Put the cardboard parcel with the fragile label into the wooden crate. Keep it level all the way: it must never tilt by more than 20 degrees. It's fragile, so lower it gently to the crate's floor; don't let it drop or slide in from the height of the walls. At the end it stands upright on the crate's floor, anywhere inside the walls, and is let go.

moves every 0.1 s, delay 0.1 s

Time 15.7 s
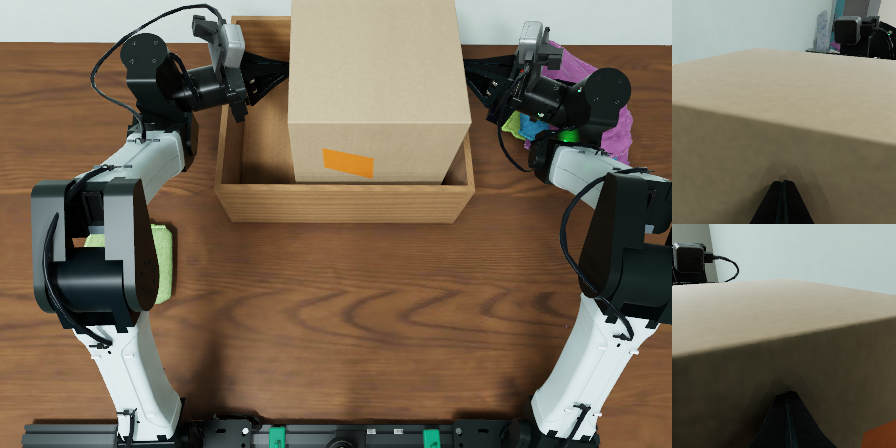C569 R549637363408491538538507592000 L489639363596499529529493405000

R449521483506491495500 L544525485506506506500
R450517482507490495500 L544519483507507505500
R451512481508489496500 L545513482508509504500
R451508481507488496500 L546511481506510504500
R452507480506488496500 L547511480504511504500
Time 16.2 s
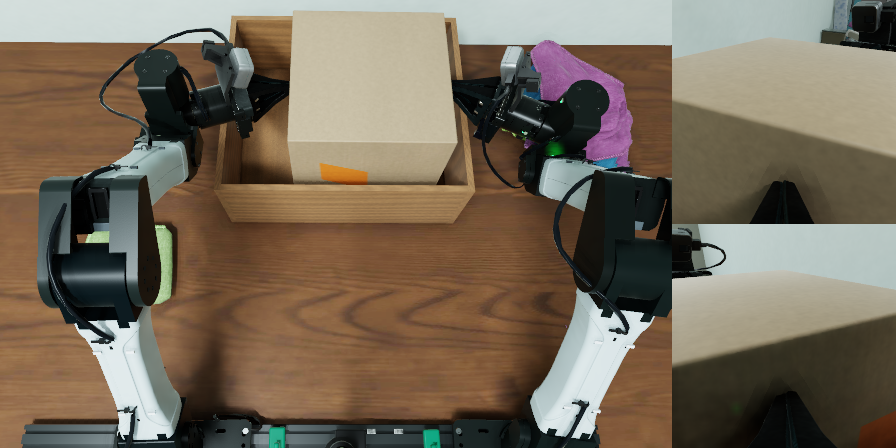C569 R548649363409496542542506591000 L488650364594505535535494407000

R452506480505487496500 L547511478504512503500
R452505479506487496500 L548511477505513503500
R452507479505486496500 L548511476504514503500
R453511478503486497500 L548513476501514502500
R454514478501486498500 L548515476498513501500
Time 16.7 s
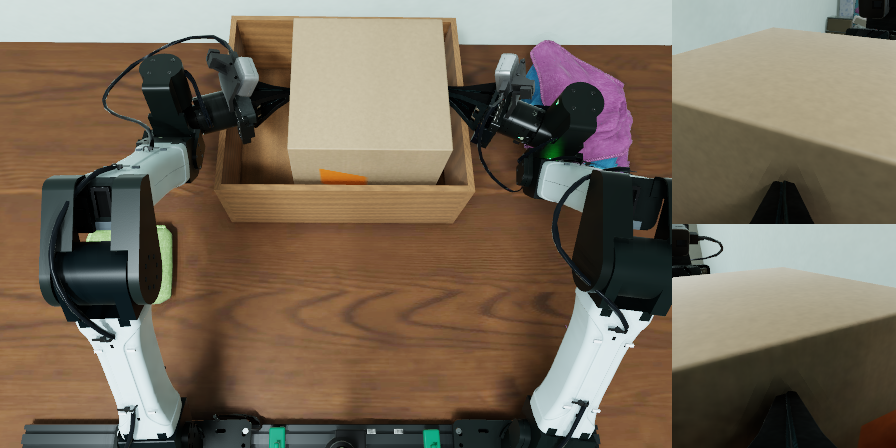C569 R548652363409498542542504591000 L488654364593508536536499407000

R454515478500486498500 L548515476497513500500
R456517479500487498500 L545517477495512500500
R458518480499488498500 L544519478495511500500
R461520481499489498500 L542521479494510500500
R463521481498490498500 L540523480493509500500
R465523482498490498500 L538525481493509501500
R465523482498490498500 L538525481493509501500
R465523482497490498500 L538525481493509500500
R465523482497490499500 L538524481492509500500
